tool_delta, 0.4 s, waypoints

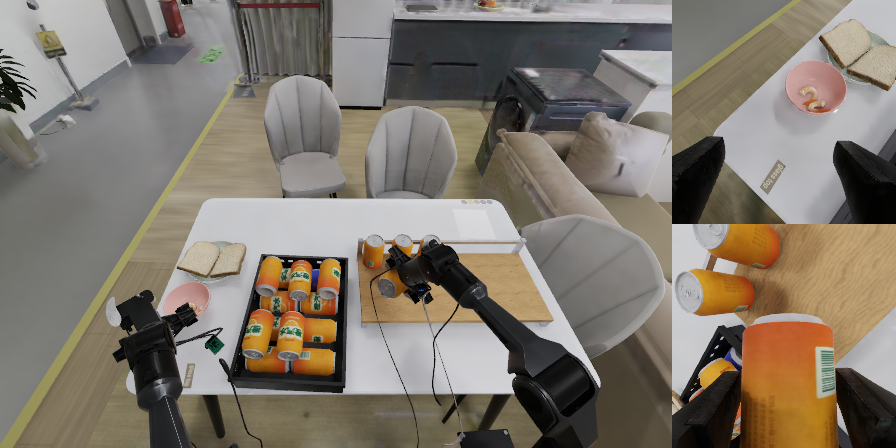R 172 687 480, -16 89 44, 54 45 -71, 66. L -385 666 328, -43 75 51, 77 1 64, 83. Camera 895, 1 71 70, 100 -1 0

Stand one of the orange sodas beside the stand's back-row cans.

R584499509512484557459 L500500500
